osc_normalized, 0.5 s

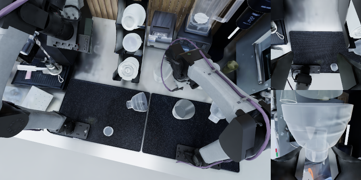R 352 -271 198, 39 -69 -61, 85 52 -4, 43. L 277 249 300, 45 -1 -89, 0 -100 1, 87. Camera 17 -15 740, 31 7 -95, 21 -98 0

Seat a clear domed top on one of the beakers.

[0.079, -0.120, -0.038, -0.210, -0.155, -0.003, 1.00, 0.000, 0.000, 0.000, 0.000, 0.000, 0.000, -1.00]
